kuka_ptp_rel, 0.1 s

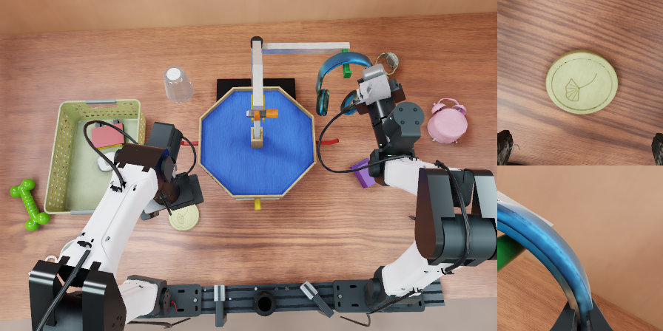R joints -2 105 41 64 -10 -29, 489 -246 195, 99 12 -1, 11 -87 49, 7. L joints -11 83 55 -67 2 -27, 209 203 94, -9 -3 -100, 28 -96 0, 89. Camera 33 31 895, 32 0 -95, -2 -100 -1

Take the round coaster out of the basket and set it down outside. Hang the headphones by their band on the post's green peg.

R: PTP_REL {A1 -0.01, A2 0.57, A3 -0.11, A4 0.82, A5 -0.01, A6 0.00}
R: GRIP(0.0)
L: GRIP(89.9)
